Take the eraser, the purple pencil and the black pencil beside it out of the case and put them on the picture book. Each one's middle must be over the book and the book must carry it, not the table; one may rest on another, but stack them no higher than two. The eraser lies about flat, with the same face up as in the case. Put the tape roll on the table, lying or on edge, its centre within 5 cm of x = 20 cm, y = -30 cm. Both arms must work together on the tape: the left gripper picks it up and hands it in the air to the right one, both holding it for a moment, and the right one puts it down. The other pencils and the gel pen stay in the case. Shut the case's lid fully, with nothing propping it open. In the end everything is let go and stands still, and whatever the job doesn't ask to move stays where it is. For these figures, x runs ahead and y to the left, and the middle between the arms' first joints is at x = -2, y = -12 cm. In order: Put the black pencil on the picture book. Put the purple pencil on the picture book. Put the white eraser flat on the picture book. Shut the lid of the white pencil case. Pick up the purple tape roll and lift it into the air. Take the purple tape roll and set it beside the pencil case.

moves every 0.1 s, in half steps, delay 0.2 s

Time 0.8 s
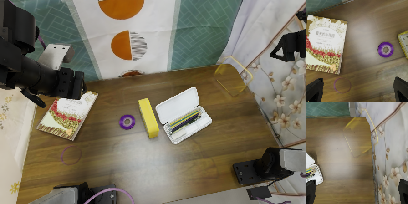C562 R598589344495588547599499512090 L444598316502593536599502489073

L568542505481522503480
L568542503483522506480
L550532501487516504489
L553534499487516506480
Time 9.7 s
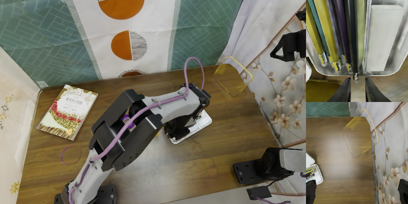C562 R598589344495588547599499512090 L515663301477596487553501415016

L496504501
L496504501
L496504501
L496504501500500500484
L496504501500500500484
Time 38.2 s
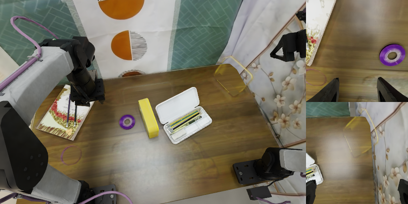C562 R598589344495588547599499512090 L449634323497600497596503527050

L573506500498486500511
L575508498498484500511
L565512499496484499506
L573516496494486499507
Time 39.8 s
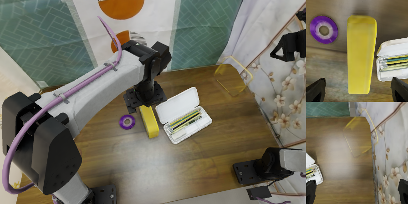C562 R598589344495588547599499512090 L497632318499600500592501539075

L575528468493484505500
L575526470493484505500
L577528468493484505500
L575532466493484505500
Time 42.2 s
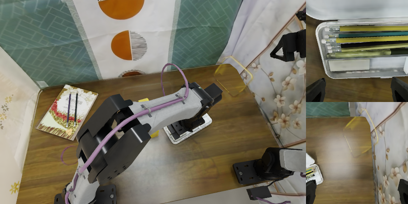C562 R598589344495588547599499512090 L529656307501600500586499550075

L491540489493498507500
L489540488493498507500
L489536488495498507500
L493522493
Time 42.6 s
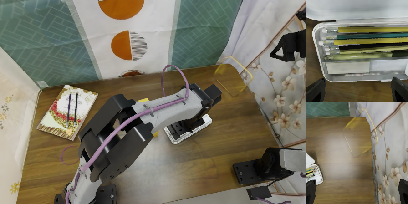C562 R598589344495588547599499512090 L528658306499600499586501551075

L500508498
L504498501
hold
hold
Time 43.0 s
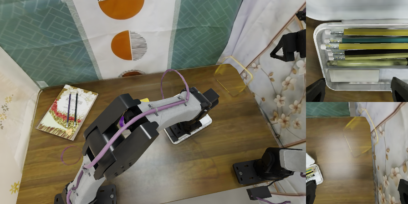C562 R598589344495588547599499512090 L527661306497600497586504551075

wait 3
L500504500
L498510500
L498514500500498500500
L496514499
L496512499
L496510497
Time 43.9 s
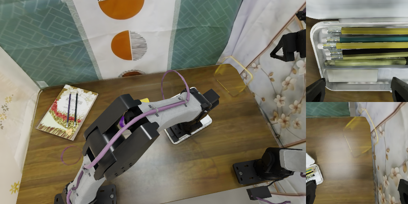C562 R598589344495588547599499512090 L528662305498600498586503551075

L494510497
L494508497
L494508497
L496506497
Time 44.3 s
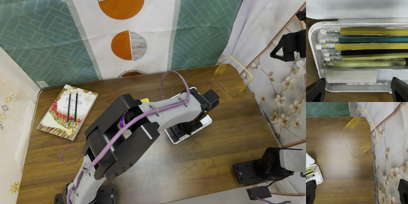C562 R598589344495588547599499512090 L528662305498600498586503552075

L496506499
L498504500
hold
hold
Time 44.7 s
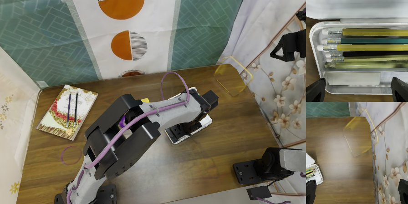C562 R598589344495588547599499512090 L527663305497600497585504552075

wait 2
L500502500
L500504500
L500508500
L498510500
L498510500
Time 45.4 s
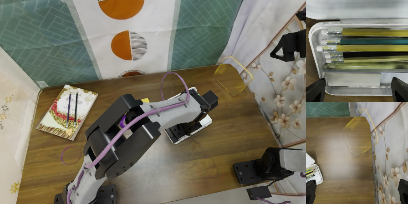C562 R598589344495588547599499512090 L527664305498600497585503552075

L500510500
L502506502
hold
hold
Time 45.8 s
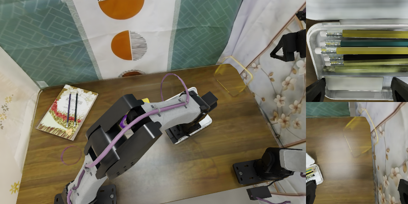C562 R598589344495588547599499512090 L527665305497600497585504552075

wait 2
L500500500500500500492
L500500500500500500492
L500500500500500500482
L500500500500500500486
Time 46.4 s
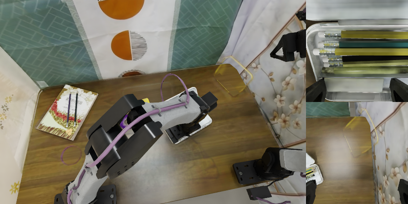C562 R598589344495588547599499512090 L527665305497600497585504552068

L500500500500500500487
L500500500500500500488
L500500500500500500488
hold
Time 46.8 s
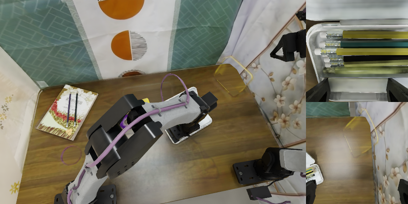C562 R598589344495588547599499512090 L527665305497600497585504552063

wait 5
L500488500
L500478500
L500460500
L500444500
L502412502
L502386502
L502362502
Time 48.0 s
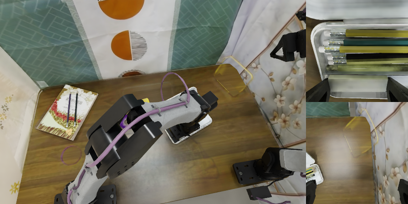C562 R598589344495588547599499512090 L527663305496600496585506552063

L496350497
L493350495
L483356492
L447374503498490502490
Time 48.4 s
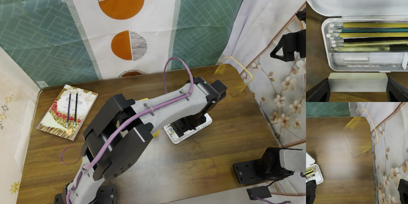C562 R598589344495588547599499512090 L530646307498600498585503552063

L413386516498482502490
L392414523498476502490
L391432531500474500490
L399454526500478500490
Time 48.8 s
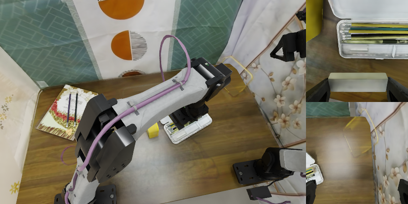C562 R598589344495588547599499512090 L522633311498600497582504558063

L430470512500486500490
L433472515500488500490
L429470516502486498490
L416466523505484497490
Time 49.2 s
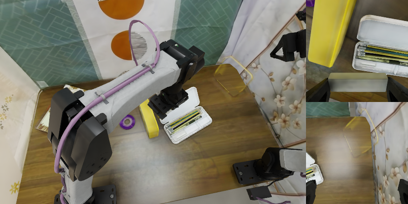C562 R598589344495588547599499512090 L509631315497600495574506568063

L431464519505486497490
L433464519507488495490
L431470519507488495490
L417474519506486497490
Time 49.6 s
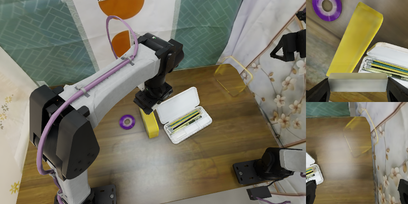C562 R598589344495588547599499512090 L497629320497600494565506575063

L435470519507488495490
L435470517509488495490
L433474515508488497490
L419474515506486497490
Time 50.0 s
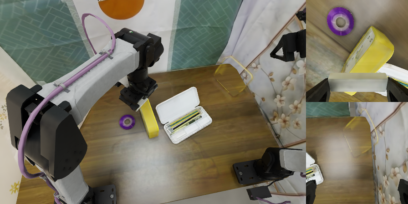C562 R598589344495588547599499512090 L485629323497600494558507581063

L438472514508490497490
L434474513508488497490
L432476509508488497490
L420476509508486497490
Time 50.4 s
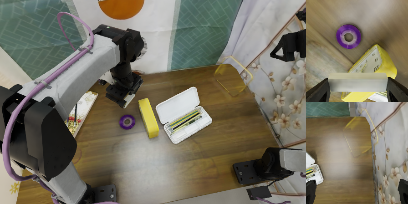C562 R598589344495588547599499512090 L474629326498600493550507586063

L408474511508482497490
L408474509508484499490
L414476506508486499490
L415478502508486499490
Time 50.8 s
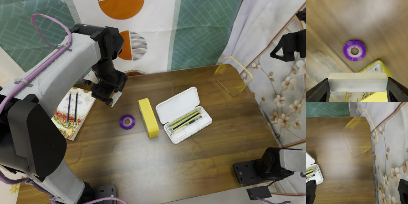C562 R598589344495588547599499512090 L460629327499600493539507592063

L413478500508486499490
L415476500508486499490
L415482498508486501490
L416488496508486501490
